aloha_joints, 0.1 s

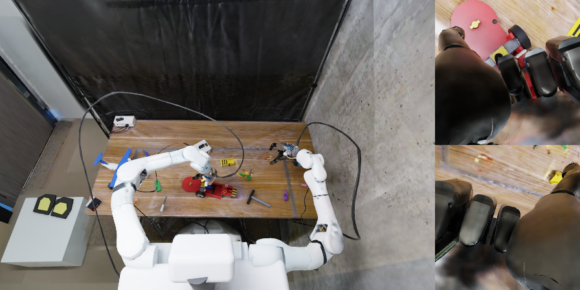R joints -51 -67 10 -101 -6 -1 48, 556 -375 246, -4 34 -94, -98 15 10, 86, tips -39 -114 240, -37 -216 241, -7 -144 142, 13 -146 138, 32 -150 128. L joints -29 28 97 -96 33 -49 -55, 471 52 146, 38 60 -70, 10 -78 -61, 54, tips -38 137 234, -39 202 235, -12 152 144, 5 158 133, 24 162 123. Camera -106 -29 1373, 55 -2 -83, -2 -100 2
[-0.514, 0.488, 1.690, -1.679, 0.583, -0.862, -0.958, 0.57, -0.038, 0.137, 0.234, -0.039, 0.202, 0.235, -0.012, 0.152, 0.144, 0.005, 0.158, 0.133, 0.024, 0.162, 0.123, -0.886, -1.168, 0.168, -1.767, -0.112, -0.017, 0.844, 0.91, -0.039, -0.114, 0.240, -0.037, -0.216, 0.241, -0.007, -0.144, 0.142, 0.013, -0.146, 0.138, 0.032, -0.150, 0.128]

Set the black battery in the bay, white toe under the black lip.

[-0.516, 0.646, 1.648, -1.763, 0.542, -0.784, -0.948, 0.59, -0.038, 0.137, 0.234, -0.039, 0.202, 0.235, -0.012, 0.152, 0.144, 0.005, 0.158, 0.133, 0.024, 0.162, 0.123, -0.886, -1.168, 0.168, -1.767, -0.112, -0.017, 0.844, 0.93, -0.039, -0.114, 0.240, -0.037, -0.215, 0.241, -0.007, -0.144, 0.142, 0.013, -0.146, 0.138, 0.032, -0.150, 0.128]
